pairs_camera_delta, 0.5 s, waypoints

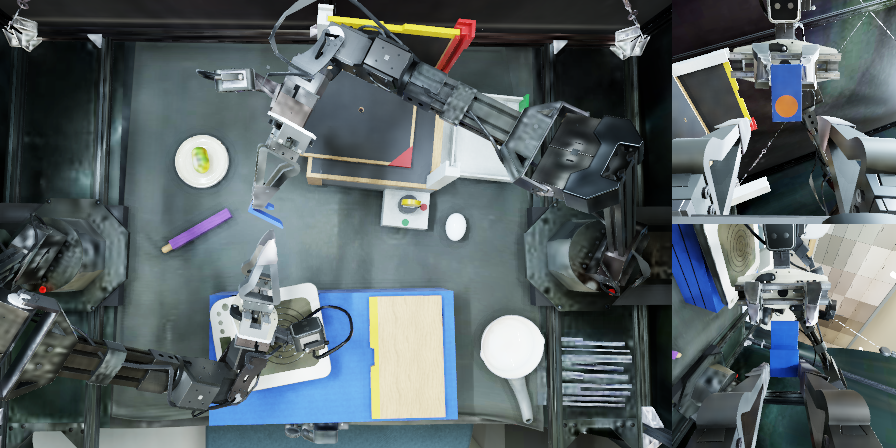R -102 -32 577, -49 86 12, 17 23 -96, 26. L -89 24 595, 32 -93 -16, 18 23 -96, 52. Camera 848, 2 -8 -100

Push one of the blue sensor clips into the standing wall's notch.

R: position x=+0 y=+0 z=-1 rotation rx=+0.0 ry=+0.0 rz=+0.0 grip=-26 | L: position x=+9 y=-26 z=-4 rotation rx=+0.0 ry=-0.1 rz=-0.1 grip=-1
